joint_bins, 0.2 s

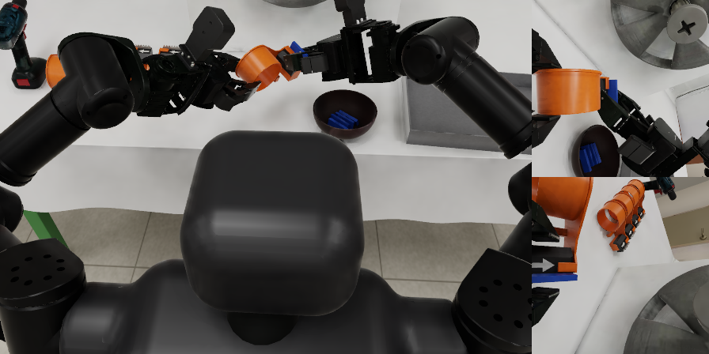R joints -82 -40 64 -90 -93 47 -5, 614 -35 139, 57 71 -42, 73 -67 -14, 50. L joints -66 49 -43 -124 76 61 15, 534 61 149, 73 -57 -39, -69 -64 -35, 47. Camera -216 -22 685, 68 5 -74, 5 -100 -2

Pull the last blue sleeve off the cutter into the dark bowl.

121 128 126 131 121 137 125 125 128 128 128 128 128 128 128 1
